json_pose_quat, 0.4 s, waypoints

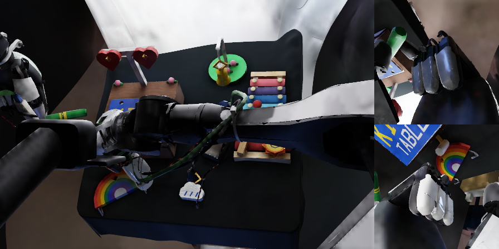R 299 110 91, -29 -2 -96, -45 -88 16, 64, tips 10 111 77, 10 22 83, 17 73 10, 36 72 1, 51 71 -11. L 383 304 164, -25 -71 -66, 48 50 -72, 14, tips 39 -90 71, 37 -49 73, 22 -73 14, 35 -72 0, 48 -70 -14. Camera -5 -194 724, 53 26 -80, 14 -97 -22
{"right": {"position": [0.299, 0.110, 0.091], "rotation": [0.045, 0.959, -0.243, -0.142], "gripper": 0.064, "thumb": [0.010, 0.111, 0.077], "index": [0.010, 0.022, 0.083], "middle": [0.017, 0.073, 0.010], "ring": [0.036, 0.072, 0.001], "little": [0.051, 0.071, -0.011]}, "left": {"position": [0.383, 0.304, 0.164], "rotation": [0.012, -0.283, -0.866, 0.413], "gripper": 0.014, "thumb": [0.039, -0.090, 0.071], "index": [0.037, -0.049, 0.073], "middle": [0.022, -0.073, 0.014], "ring": [0.035, -0.072, 0.000], "little": [0.048, -0.070, -0.014]}}

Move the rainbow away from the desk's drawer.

{"right": {"position": [0.307, 0.159, 0.068], "rotation": [0.089, 0.914, -0.392, 0.052], "gripper": 0.079, "thumb": [0.010, 0.113, 0.077], "index": [0.009, 0.019, 0.083]}, "left": {"gripper": 0.000, "thumb": [0.039, -0.091, 0.071]}}
